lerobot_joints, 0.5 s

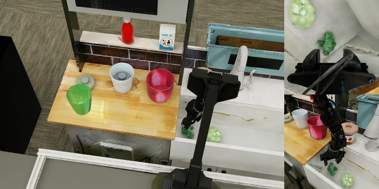R joints -4 29 35 21 28 -74, 276 4 93, 2 16 -99, -78 62 9, 44. Camera -338 68 1091, 57 9 -82, 16 -99 0
{"j1.pos": -4.5, "j2.pos": 28.7, "j3.pos": 34.8, "j4.pos": 20.7, "j5.pos": 28.5, "j6.pos": -73.8, "grip.pos": 86}

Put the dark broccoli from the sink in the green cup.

{"j1.pos": -2.3, "j2.pos": 39.0, "j3.pos": 31.1, "j4.pos": 27.0, "j5.pos": 21.8, "j6.pos": -78.6, "grip.pos": 86}
